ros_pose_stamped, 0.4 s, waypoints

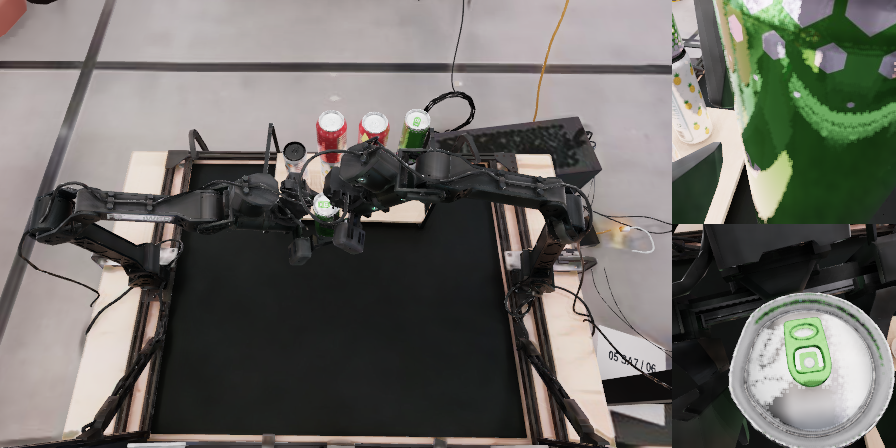R 56 26 307, 8 69 -72, 99 -12 -1, 53. L 60 23 257, 13 -91 -40, -99 -14 1, 79. Camera -291 3 1048, 40 1 -92, 1 -100 0
right_pose: {position: {x: 0.0564, y: 0.0261, z: 0.3071}, orientation: {x: -0.694, y: -0.613, z: -0.281, w: 0.252}}
right_gripper: {position: 0.0529}
left_pose: {position: {x: 0.0599, y: 0.0231, z: 0.2573}, orientation: {x: 0.633, y: -0.546, z: 0.413, w: 0.361}}
left_gripper: {position: 0.0793}

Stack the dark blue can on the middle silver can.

right_pose: {position: {x: 0.0568, y: 0.0260, z: 0.3073}, orientation: {x: -0.694, y: -0.614, z: -0.280, w: 0.252}}
right_gripper: {position: 0.0365}
left_pose: {position: {x: 0.0585, y: 0.0210, z: 0.2577}, orientation: {x: 0.630, y: -0.548, z: 0.414, w: 0.362}}
left_gripper: {position: 0.0367}
